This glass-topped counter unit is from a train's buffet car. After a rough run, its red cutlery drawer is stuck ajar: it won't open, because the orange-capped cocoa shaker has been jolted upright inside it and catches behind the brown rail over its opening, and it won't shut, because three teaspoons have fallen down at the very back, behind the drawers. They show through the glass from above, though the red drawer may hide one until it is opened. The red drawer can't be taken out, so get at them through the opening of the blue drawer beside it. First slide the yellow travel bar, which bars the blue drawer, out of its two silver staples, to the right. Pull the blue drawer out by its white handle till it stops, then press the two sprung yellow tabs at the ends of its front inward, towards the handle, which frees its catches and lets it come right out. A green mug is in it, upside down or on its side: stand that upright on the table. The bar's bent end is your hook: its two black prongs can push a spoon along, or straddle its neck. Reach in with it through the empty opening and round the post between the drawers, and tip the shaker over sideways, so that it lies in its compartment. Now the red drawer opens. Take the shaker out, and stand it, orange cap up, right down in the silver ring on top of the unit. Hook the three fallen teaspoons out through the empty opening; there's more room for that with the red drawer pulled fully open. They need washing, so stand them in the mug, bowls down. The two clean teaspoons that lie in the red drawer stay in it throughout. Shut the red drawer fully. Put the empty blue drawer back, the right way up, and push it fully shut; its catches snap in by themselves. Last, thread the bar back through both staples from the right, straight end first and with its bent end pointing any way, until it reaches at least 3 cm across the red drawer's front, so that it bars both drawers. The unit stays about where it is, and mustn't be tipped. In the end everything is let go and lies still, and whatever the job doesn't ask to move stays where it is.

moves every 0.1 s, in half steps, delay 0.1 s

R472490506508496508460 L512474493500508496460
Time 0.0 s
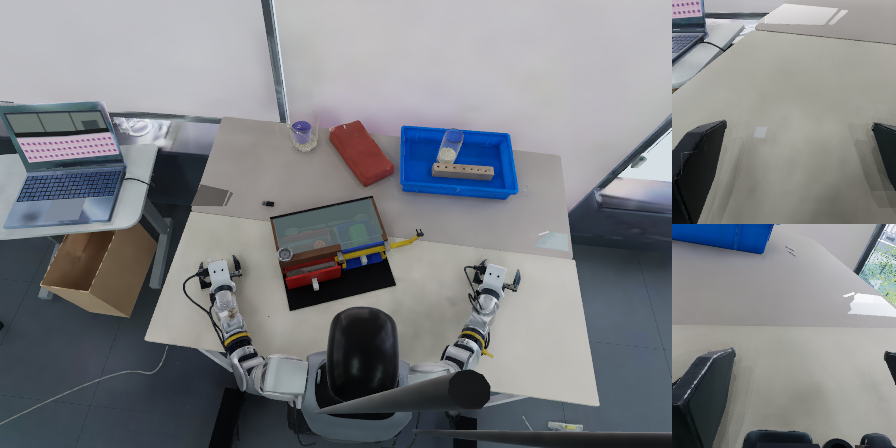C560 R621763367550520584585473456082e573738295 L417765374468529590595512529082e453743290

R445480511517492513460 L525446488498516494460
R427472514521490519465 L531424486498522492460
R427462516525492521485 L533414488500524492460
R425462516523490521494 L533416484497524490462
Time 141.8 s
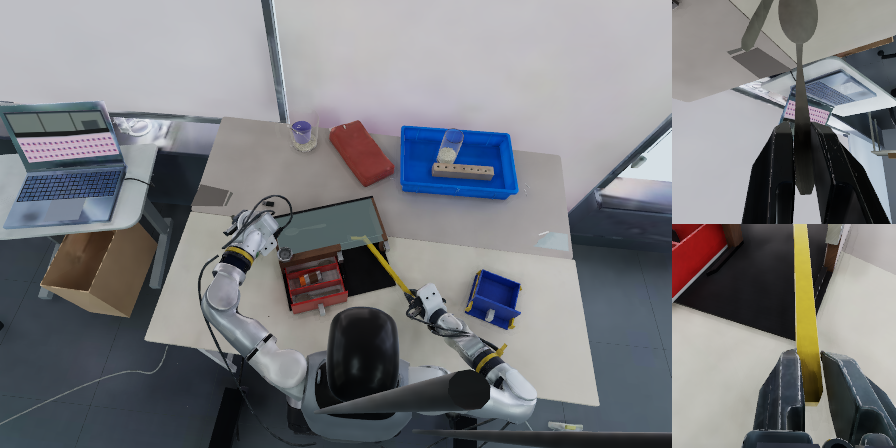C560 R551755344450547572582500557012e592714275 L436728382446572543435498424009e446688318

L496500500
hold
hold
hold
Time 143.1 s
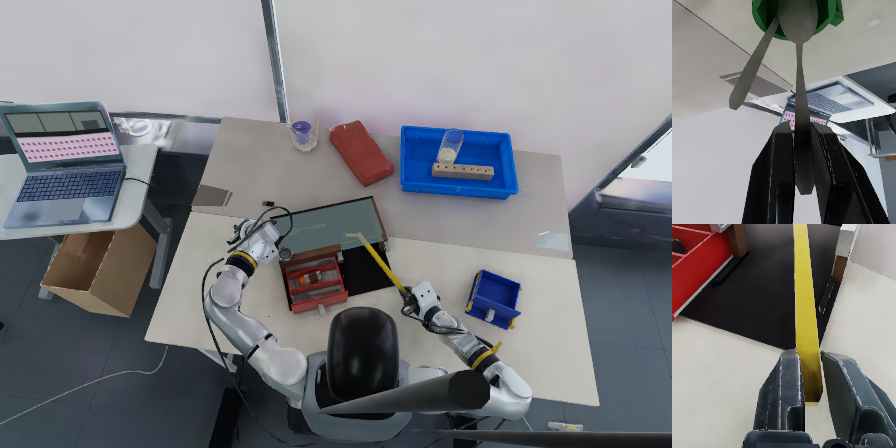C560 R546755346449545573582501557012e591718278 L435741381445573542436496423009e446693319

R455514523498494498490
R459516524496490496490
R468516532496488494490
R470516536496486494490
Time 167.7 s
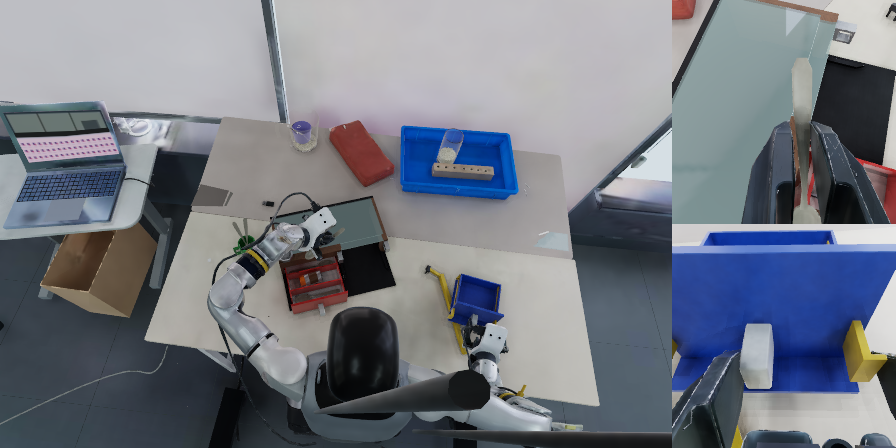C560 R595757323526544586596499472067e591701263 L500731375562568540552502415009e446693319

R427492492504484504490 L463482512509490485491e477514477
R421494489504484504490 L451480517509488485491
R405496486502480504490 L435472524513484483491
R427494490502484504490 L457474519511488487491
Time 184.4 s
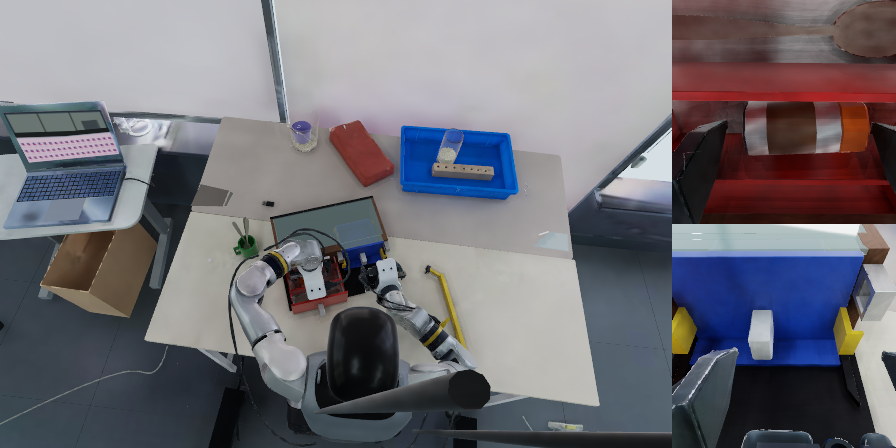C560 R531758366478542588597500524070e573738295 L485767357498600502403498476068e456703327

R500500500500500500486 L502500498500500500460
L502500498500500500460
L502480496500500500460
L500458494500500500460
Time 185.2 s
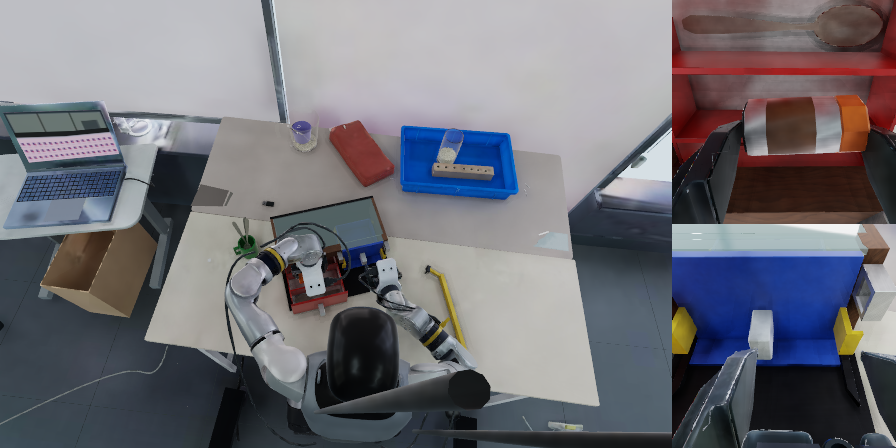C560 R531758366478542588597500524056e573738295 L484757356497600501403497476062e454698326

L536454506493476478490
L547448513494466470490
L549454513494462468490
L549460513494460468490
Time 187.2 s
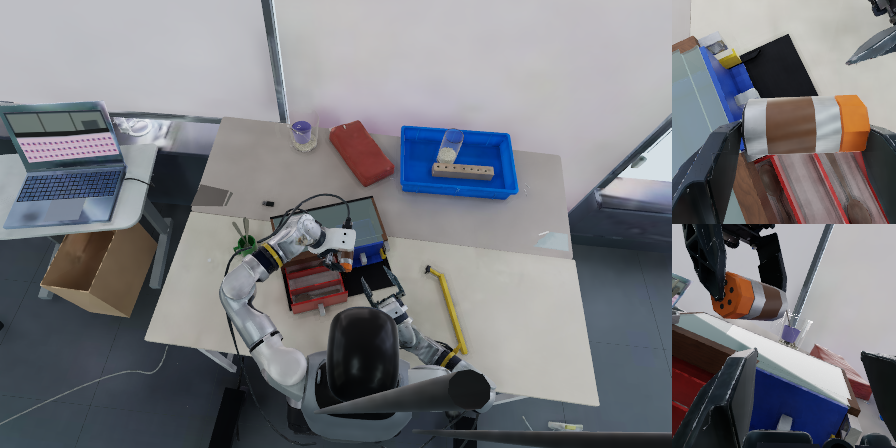C560 R525732348449472581584462539056e580735282 L512731356561579493486501401062e453692325

R475490483537482484500 L513474475465472490490
R483496487525488488500 L509480483478482493490
R485500489521490491500 L509482483482484493490
R485500491519490491500 L507482486484486493490
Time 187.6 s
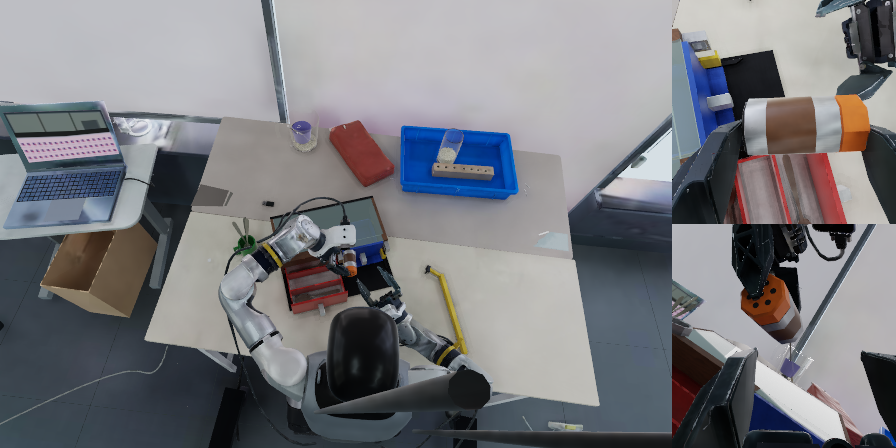C560 R522730346441462572578449537056e580736285 L513729353565575488499486401062e453691324

R483498491521490491500 L507480484482486493490
R488500493516492493500 L505484488486488495490
R488498493518492493500 L506486494492494496490
R488496493520492493500 L504488500
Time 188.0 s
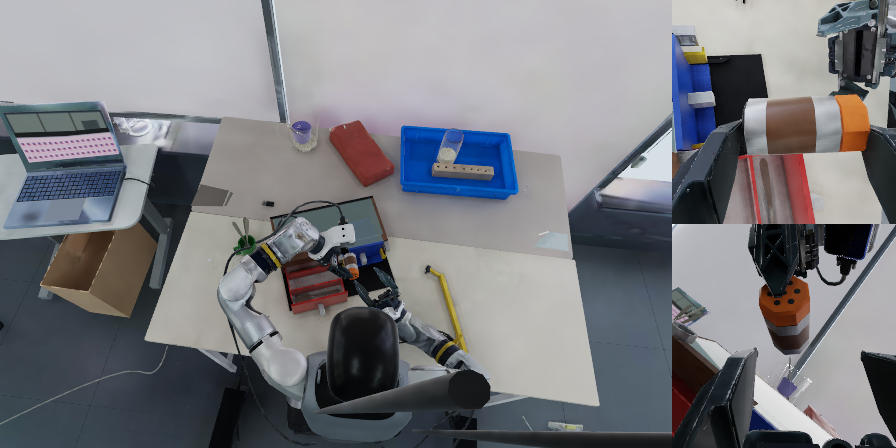C560 R520729345436457564573441534056e579736287 L514728350568572486506475403062e453690324

R485496491524490493500 L504490502
R490500495516494495500 L504490502
R494502498508496498500 L504492502
R498504500 L504492502
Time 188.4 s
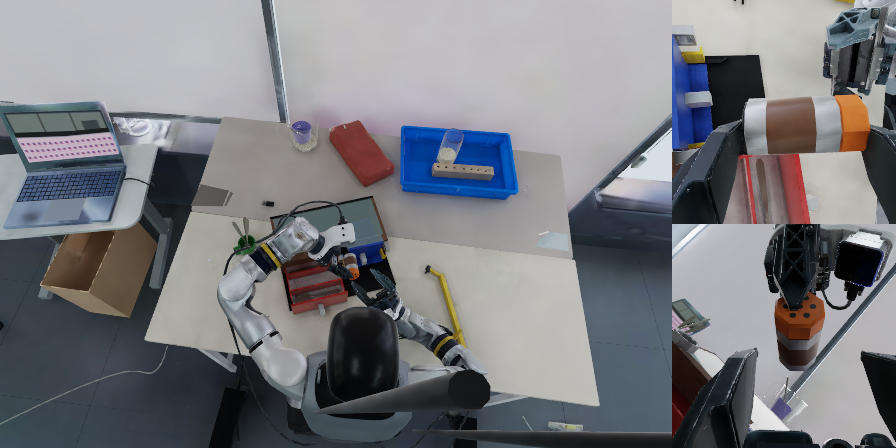C560 R518728344431453555569435530056e578736290 L514727350568572485506474404062e453690324

L502496502
hold
hold
hold
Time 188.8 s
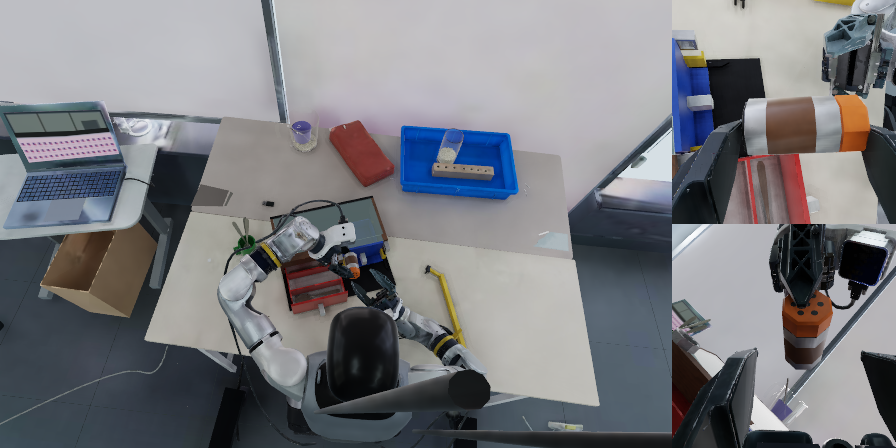C560 R518729344431452555569435530056e578736290 L514726350569571486506475403062e453690324

hold
hold
Le498530506
Le505558514
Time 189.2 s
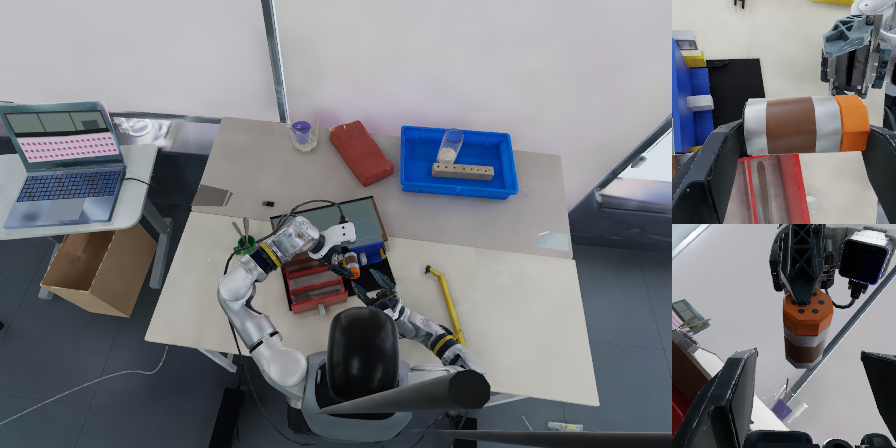C560 R518729344431452555569435530056e577736290 L514726350569571485506474404062e453691324

L498496502e509570516
L496486506506498500490
L494494506504496500490
L494506502
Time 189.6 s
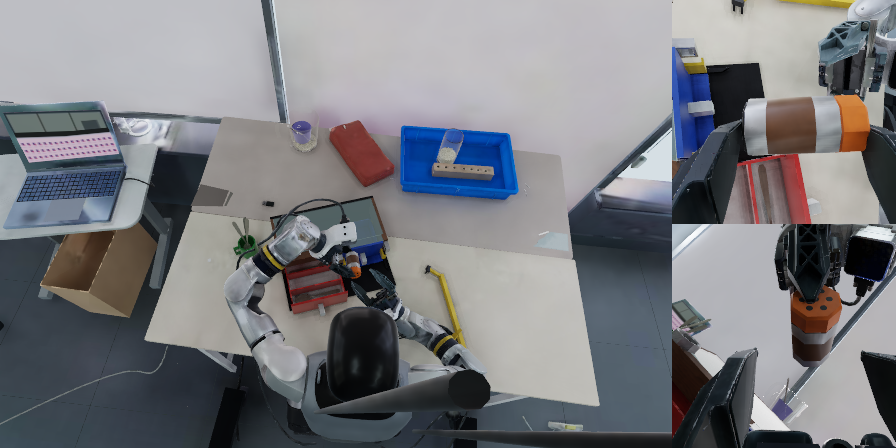C560 R518729344431452555569435531056e577736290 L515725350569571486505477403062e454698326

L498512498
L498508498
L500506498
hold
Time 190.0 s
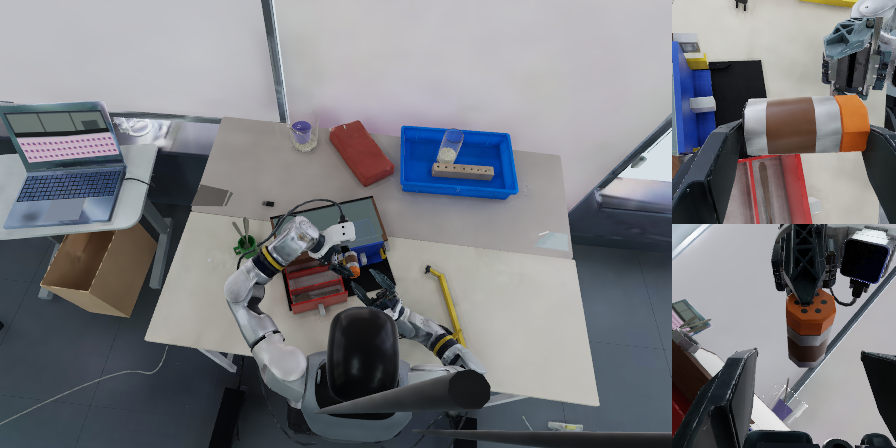C560 R518729344431452555569435531056e577736290 L514726350569571486506475403062e454700326

hold
hold
hold
hold
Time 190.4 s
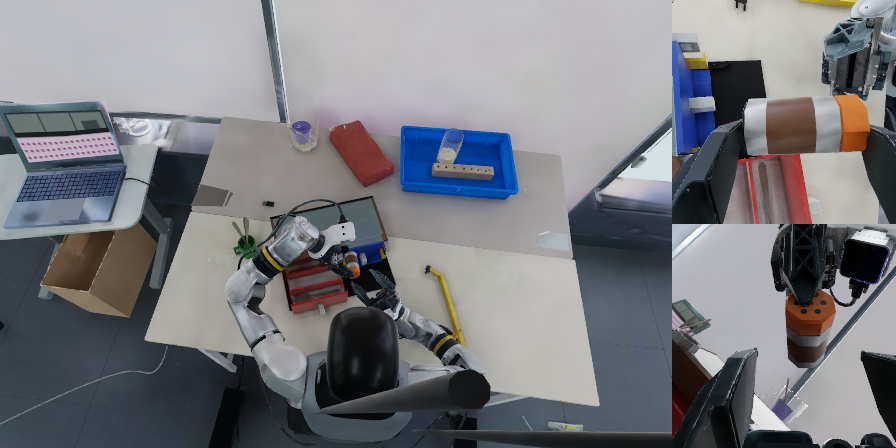C560 R518729344431452555569435531056e577737291 L514726350569571486506475403062e454700326

R489488511500502500500
R475478521502504500500
R468470530
R466470532502504500500
R479482521
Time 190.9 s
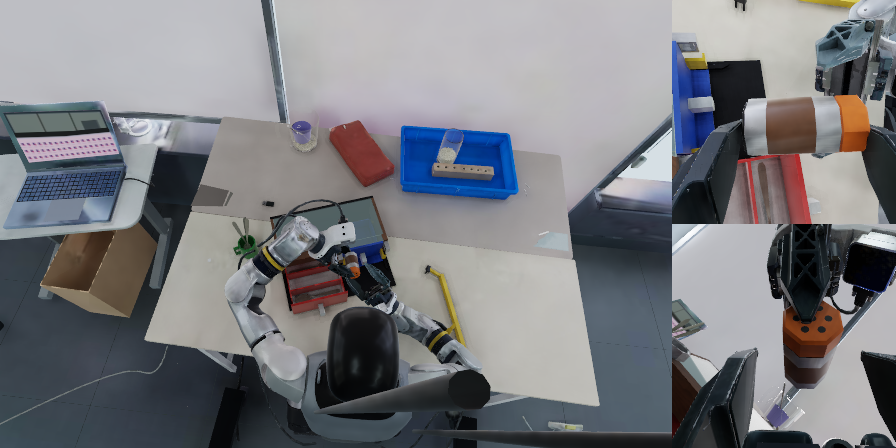C560 R514725347432452555569434528056e575737293 L514726350569571486506475403062e454700326

R490492509
hold
hold
hold
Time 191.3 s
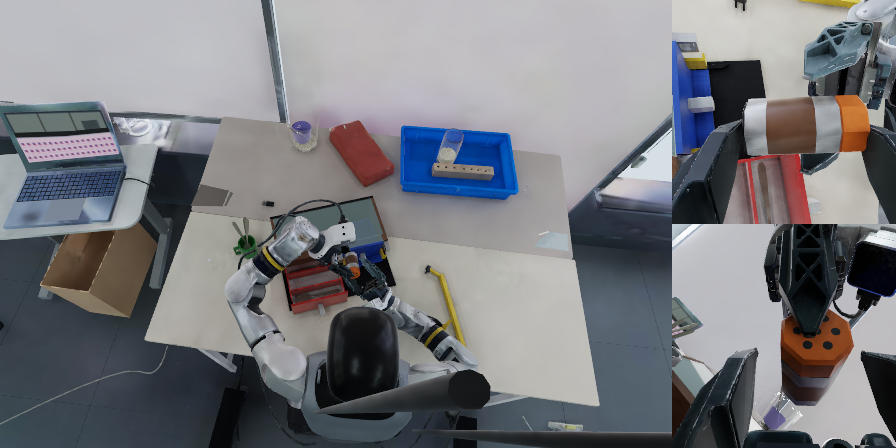C560 R512724349432452555569433527056e574738295 L514726350569571486506475403062e454700326

hold
hold
hold
R502500500498500500460
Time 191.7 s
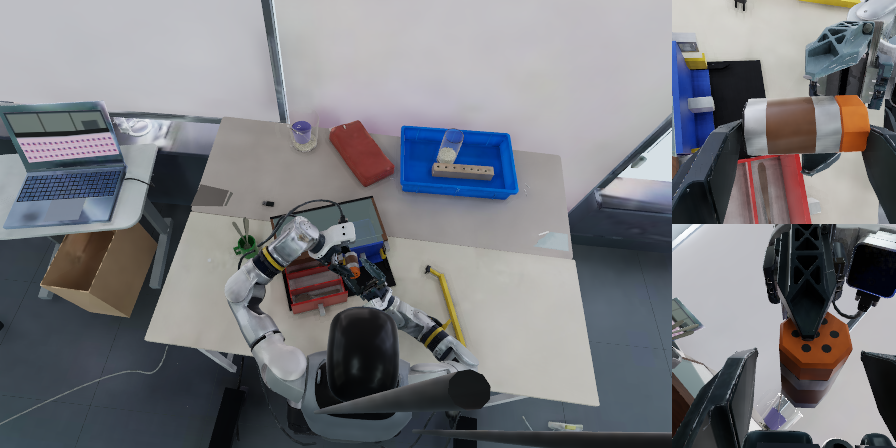C560 R512724349432452555569434527056e574738295 L514726350569571486506475403062e454700326

R502500502498500500460
R502500502500500500460
R500500502500500500471
R500500502500500500471
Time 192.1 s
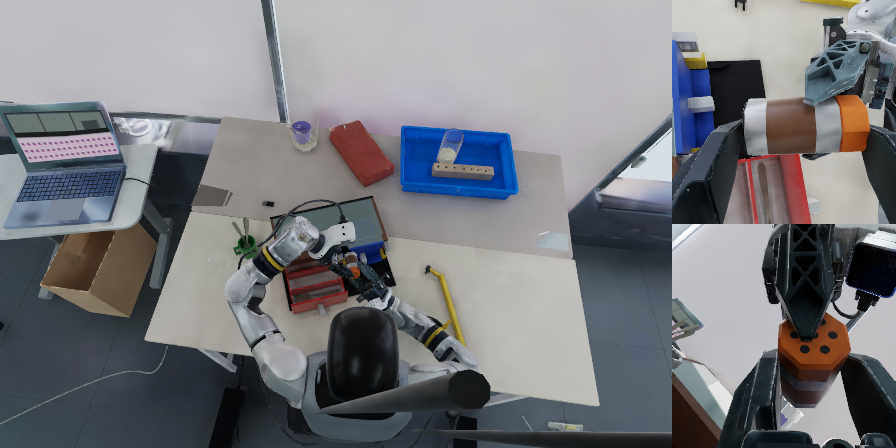C560 R512723349432452555570434528030e574738295 L514726350569571486506475403062e454700326

R500500502500500500471
hold
hold
hold
hold
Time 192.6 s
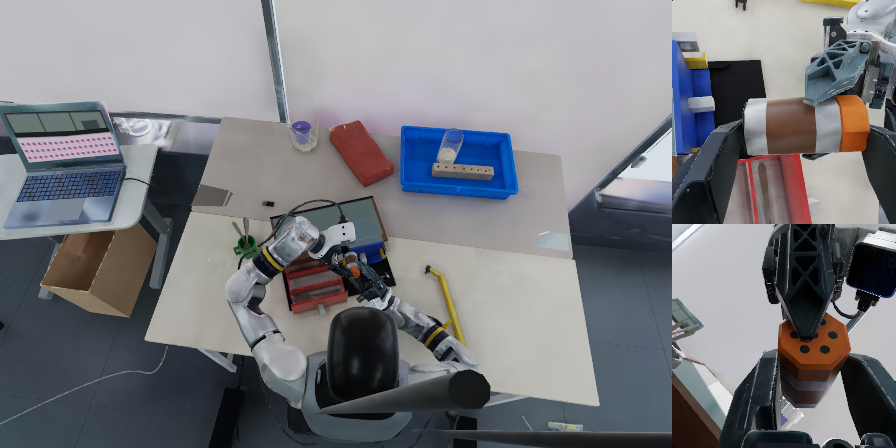C560 R512724349432452555570434528030e574738295 L514726350569571486506475403062e454700326

L500500498500500500520
L500500498500500500520
L500500498500500500517
hold
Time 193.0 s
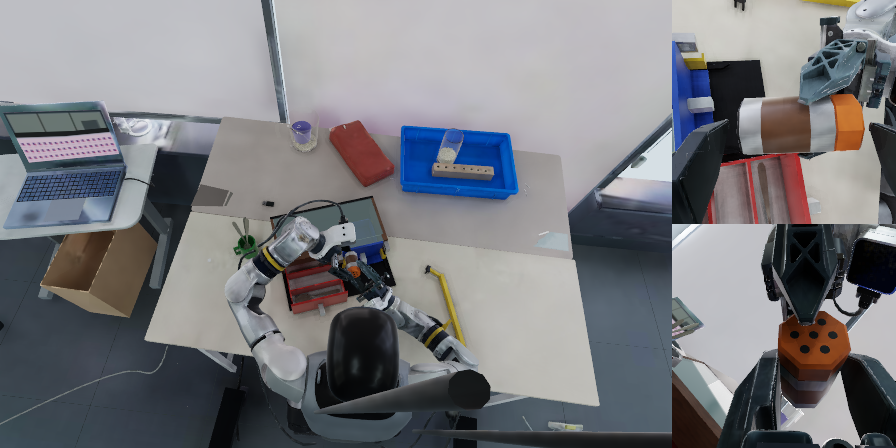C560 R512724350432452556570434528030e574738295 L514726350569571486506475403081e454700326

L478480503
L458462508
L438474504502498492500
L430500498503496484500
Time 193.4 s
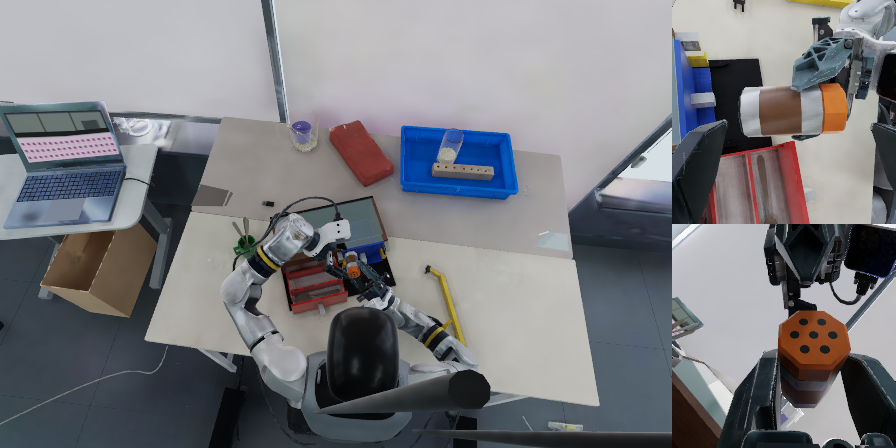C560 R512724350432452556570434528030e574738295 L510722350570570486506475403081e451699324

L435528488506496474500
L451534481510498465500
L465532484512498467500
R482504505488496501490 L465526486516498465500
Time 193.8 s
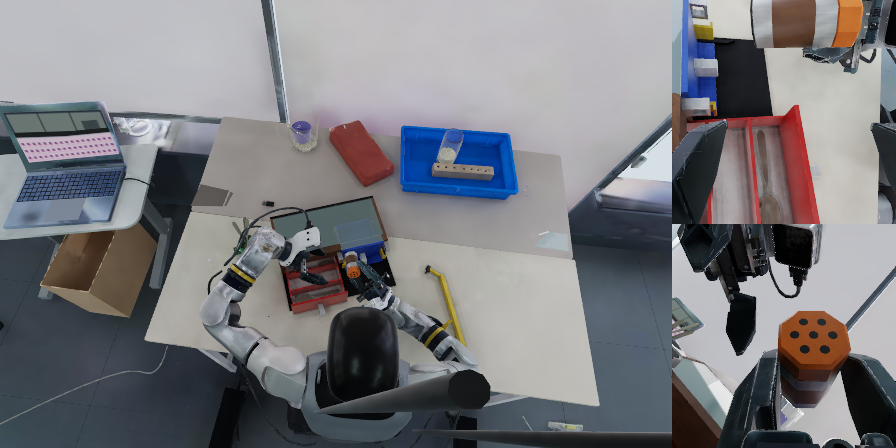C560 R512724350432452556570434528030e574738295 L498730348579560490508473404081e441704314

R467508512476494501490 L461528486516498463500
R463510516472494504490 L461526488514496467500
R457514521466492502490 L459520488516488467500
R447516523460488502490 L457520486516480465500
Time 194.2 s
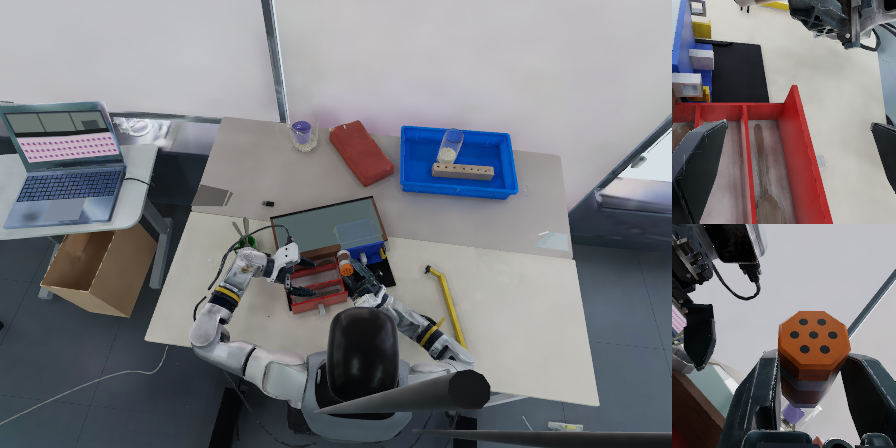C560 R507724351431458559569438537030e571739297 L491737345590544494506476403081e436711303

R439518526454486503490 L457516484516470465500
R437520524452486501490 L463504486518466467500
R437522524452486499490 L469502480517462475500
R437522524452486499490 L475500475519460481500
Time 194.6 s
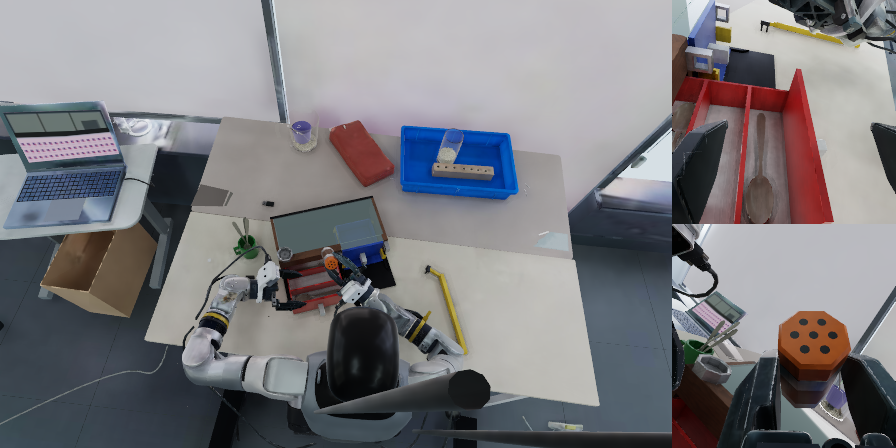C560 R497726356427472562566451556030e566739301 L484743341595527513519479404081e433713291

R437522524452486497490 L480504469519458491500e490466440
R439526524452488495490 L486504467520456499500e493460446
R441528525451488493490 L490508461516456505500
R444526527451490493490 L493512454514458507500
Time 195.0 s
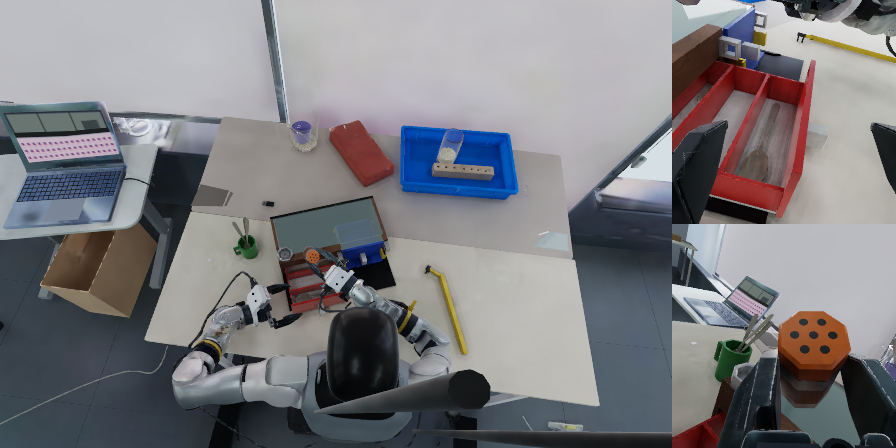C560 R485728359421490561560468573030e559738308 L479746335589522541544485412081e431709280

R448524527453490493490 L496510458515462511500
R455524523460492494490 L498512460511468509500
R465520520468492496490 L498514464506472508500
R481514513480496497490 L500510474502484504500
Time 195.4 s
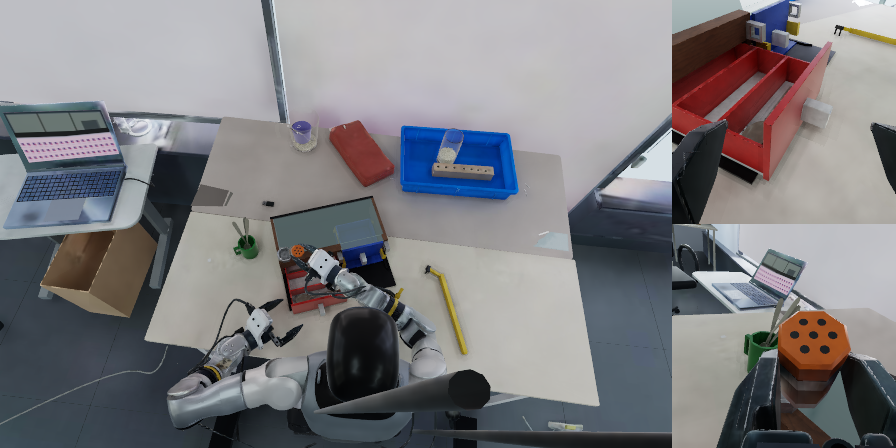C560 R476731363418507556555485582030e551735314 L477749329575524562565495424081e432706272

R485508511484496497490 L501510476500488504500
R483506509486496497490 L501510478498488502500
R481504509486496499490 L500512474496486502500
R483504509486498499490 L501510476496488502500
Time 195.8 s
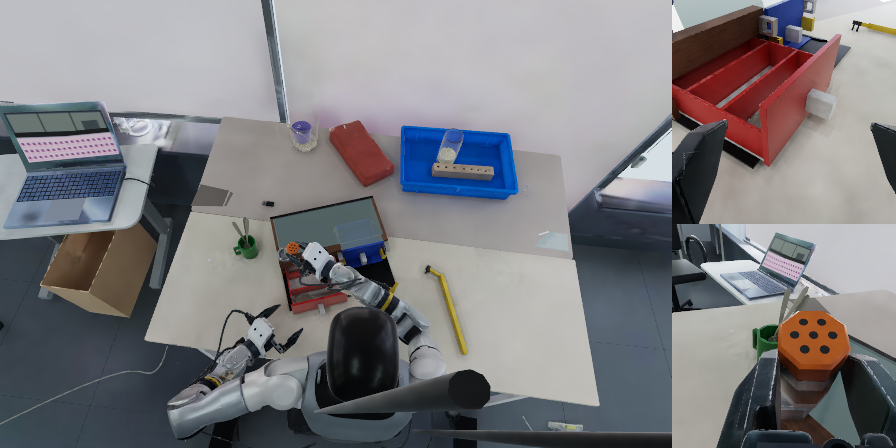C560 R473733365417514553553492585030e547733316 L476750327568524569572499430081e433706268

R484504509486498499490 L501510476496488502500
R484502507488496499490 L501510476496488502500
R484502507488496499490 L503512476496488500500
R490502505492498498490 L503510480496494500500
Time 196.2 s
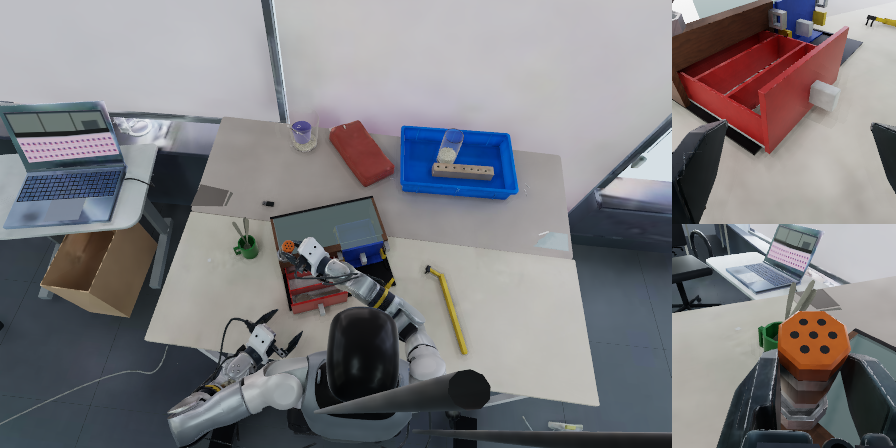C560 R470734367416520551551499586030e544731318 L475751325561525575577502436081e434706265

R492498502 L505508482494498498500
L505508484492500498500
R498496500 L505506486494498498500
R498496500 L505506486494500496500
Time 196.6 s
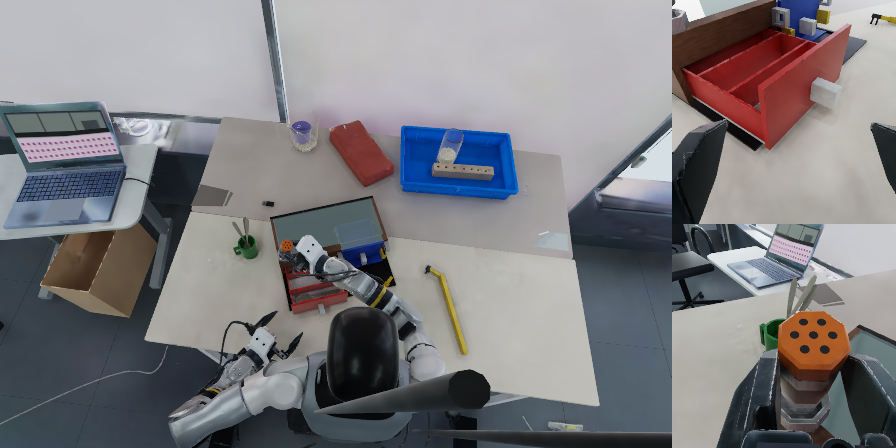C560 R469734367416522550552500586030e543730318 L475751324560525576578502437081e434706263

R498494500 L505508486494500496500
R498494500 L503506488494500496500
L502504492
L500502496
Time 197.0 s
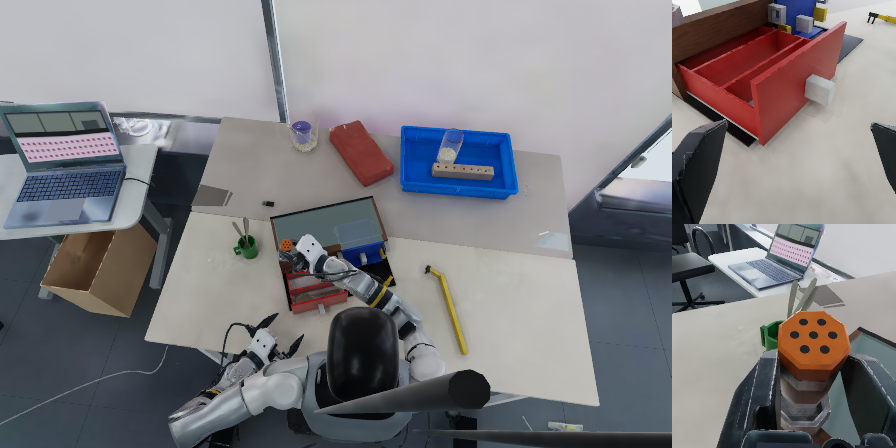C560 R469734367416521550551500586030e543730318 L476752323561526575578500437081e434706263

hold
hold
hold
hold
R500510502 L500500500500500500460
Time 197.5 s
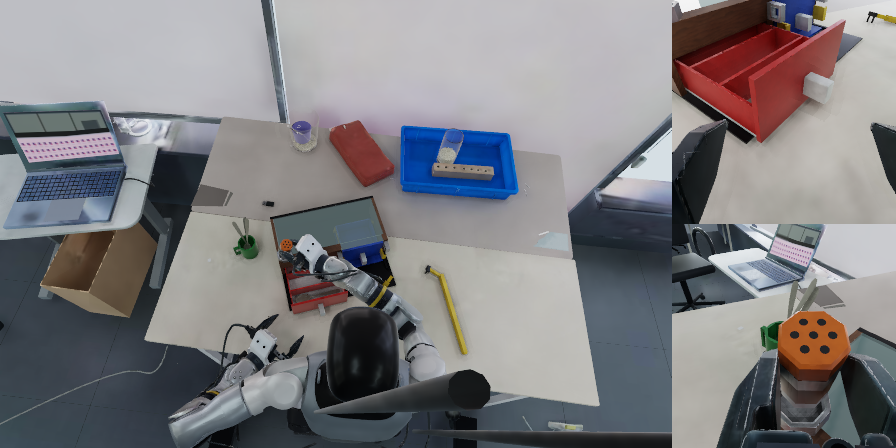C560 R469733367416521550551500586030e543730318 L476752322561527575578500437081e434706263

R502518502 L500500500500500502460
R502518502 L500500500500500502460
R502518500 L500500500500500500460
R502514500 L505506514500500500463
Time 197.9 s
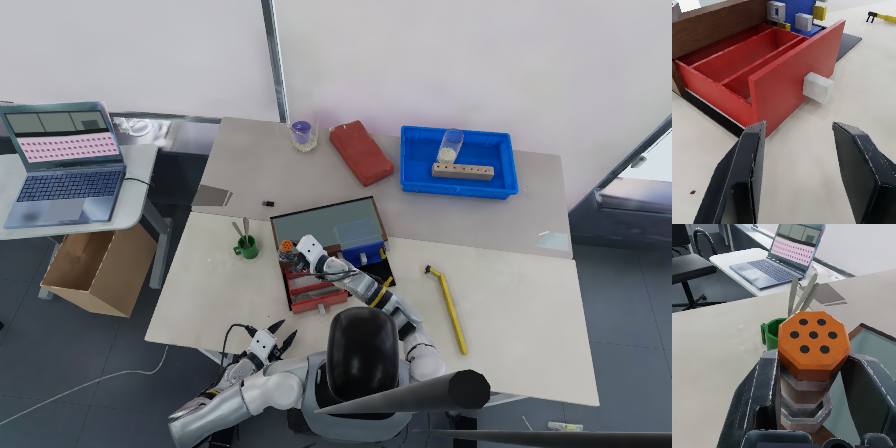C560 R469735367416521550551501586030e543730318 L476752322561527575578500437028e434706263

R502512498 L512510525500500500480
R504508496 L516518533
R506508494 L516518533
R508506494 L516520531
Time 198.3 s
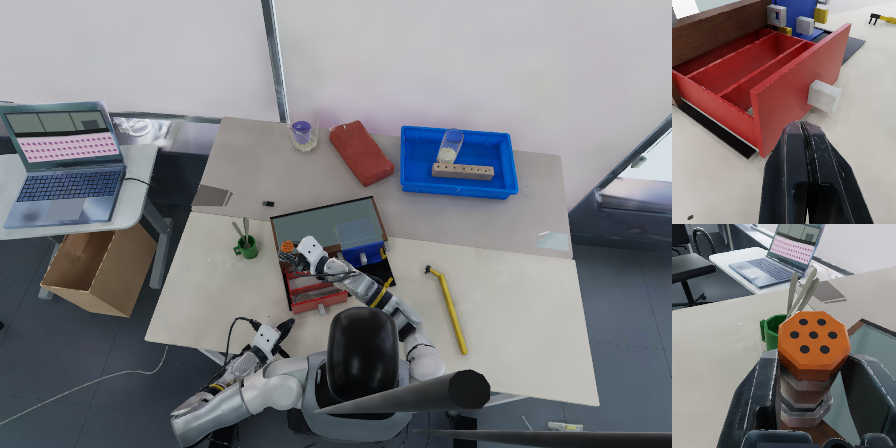C560 R469736367416521550551502586030e543731317 L478753327562526575577501436000e434709265

R508506496 L514518527
R506506498 L511514521
R504508500498500492490 L505510512
R502510500495502486490 L502504504
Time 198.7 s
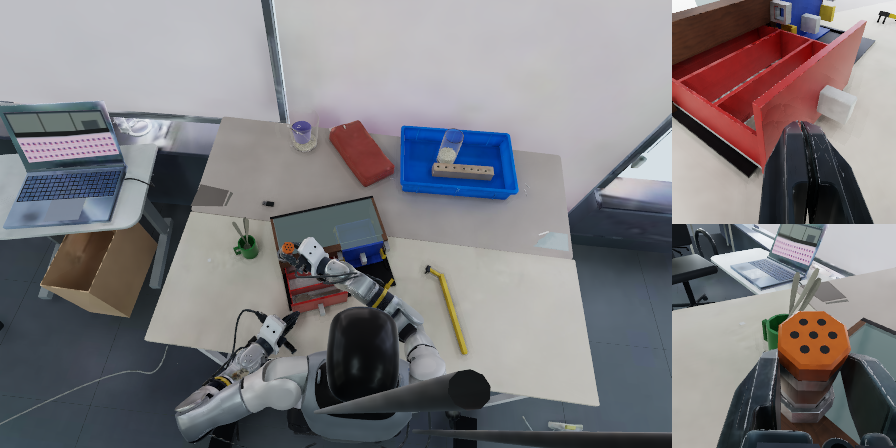C560 R470736366415521549551501586030e543731317 L480756332561526574577500436000e434714267

R500514502491502481490
R498518504487502479490
R496522504485500479490
R496526506485502479490
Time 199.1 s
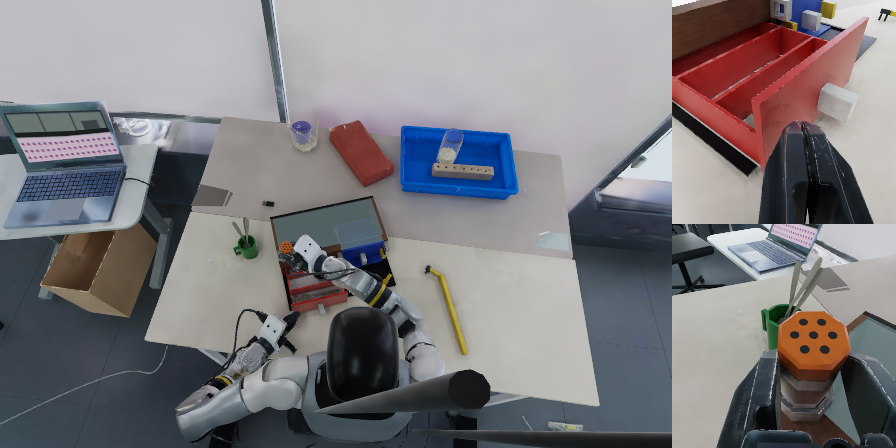C560 R469737367418531548550500586030e542728319 L481756332561527574577500437000e434714267

R498524506487502479490
R498522506487502481490
R500516506491502486490
R502510504496502494490
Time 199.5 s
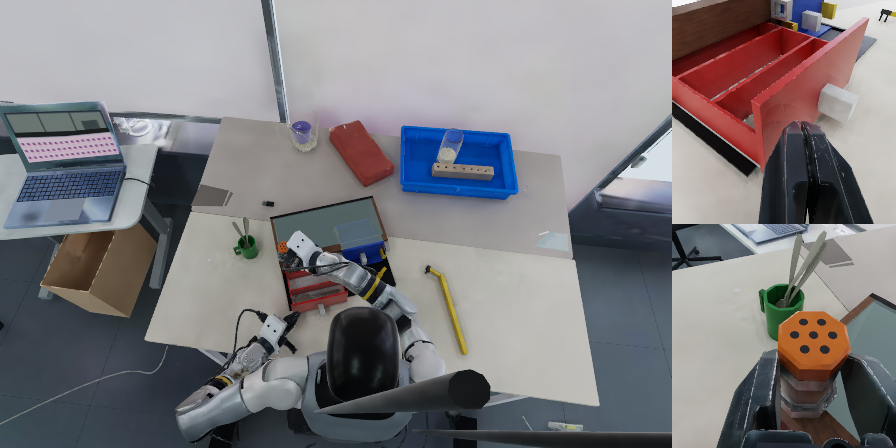C560 R467739368422543546551500586030e539724322 L481756332561527575578499437000e434714267

R506508502
R506508502
R506508502
R506508502
R504508502
R504508500
R504506500
R504506500
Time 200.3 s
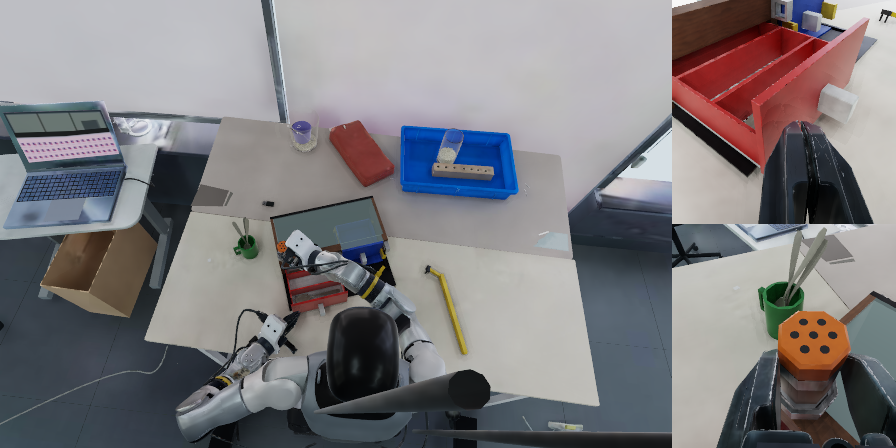C560 R467739368422544546551500586030e538723322 L481756332561527575578499437000e434714267

R502506500
R502506500
R502506500
R502506500
R502506500
R502506500
R502504500
R502504500
R502504500
R502502500500500500521
R502502500498500500521
R500500502498500500518
